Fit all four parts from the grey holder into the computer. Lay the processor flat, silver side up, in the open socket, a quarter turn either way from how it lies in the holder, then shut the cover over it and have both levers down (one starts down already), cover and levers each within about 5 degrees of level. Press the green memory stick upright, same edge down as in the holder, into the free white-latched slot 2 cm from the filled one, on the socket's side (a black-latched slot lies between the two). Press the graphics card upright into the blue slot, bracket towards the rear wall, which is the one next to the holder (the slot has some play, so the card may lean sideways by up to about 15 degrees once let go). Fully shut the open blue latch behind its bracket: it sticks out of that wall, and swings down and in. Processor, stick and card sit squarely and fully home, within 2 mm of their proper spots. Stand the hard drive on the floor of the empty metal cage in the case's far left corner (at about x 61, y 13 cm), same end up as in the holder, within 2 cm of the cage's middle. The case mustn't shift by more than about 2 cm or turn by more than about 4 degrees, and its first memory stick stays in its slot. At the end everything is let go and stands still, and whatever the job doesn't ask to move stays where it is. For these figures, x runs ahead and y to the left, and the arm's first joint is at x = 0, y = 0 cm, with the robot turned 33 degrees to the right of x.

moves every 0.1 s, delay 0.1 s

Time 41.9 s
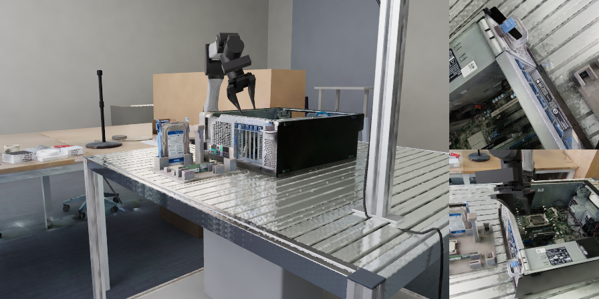C511 R521522550532587463405531492046

R515482505496532509500
R514482505496532509500
R514484505495532508500
R515488503493532507500
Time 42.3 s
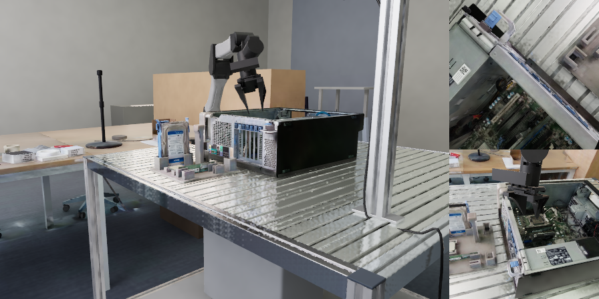C511 R528522554512591459403520517046

R514499505495532508500
R514504506496531508500
R515508505494531508500
R515511506493531507500
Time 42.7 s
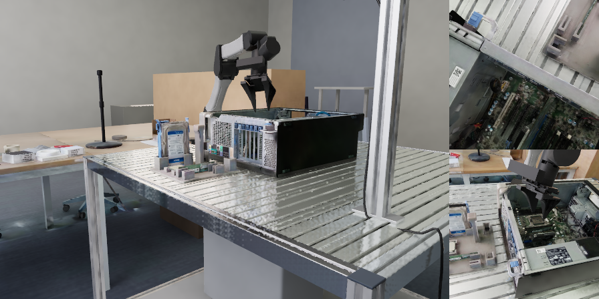C511 R533523557492590458410511542046

R515514509492531507500
R514515508492530507500
R510511504492523505500
R509511500492519503500
